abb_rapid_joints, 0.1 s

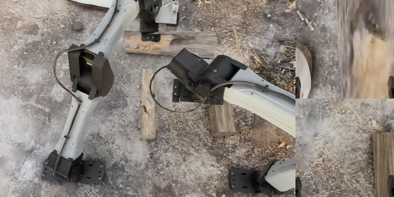R joints 50 99 82 -66 14 51, 248 -74 135, 26 -6 -96, -3 -100 5, 97. L joints -23 148 149 -69 13 67, 521 53 108, 26 -35 -90, -96 -1 -27, 98. Camera -2 61 768, 34 2 -94, 5 -100 0
T_ROB_R: MoveAbsJ [50.1,98.6,81.6,-66.1,13.7,50.8], vmax, fine, tool0;
T_ROB_R: g_MoveTo 96.8;
T_ROB_L: MoveAbsJ [-22.6,148.0,149.3,-68.9,13.0,67.4], vmax, fine, tool0;
T_ROB_L: g_MoveTo 98.2;

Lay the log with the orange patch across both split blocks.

T_ROB_R: MoveAbsJ [46.8,91.6,76.2,-64.2,12.9,45.4], vmax, fine, tool0;
T_ROB_R: g_MoveTo 97.9;
T_ROB_L: MoveAbsJ [-22.6,148.3,147.6,-75.5,12.2,67.1], vmax, fine, tool0;
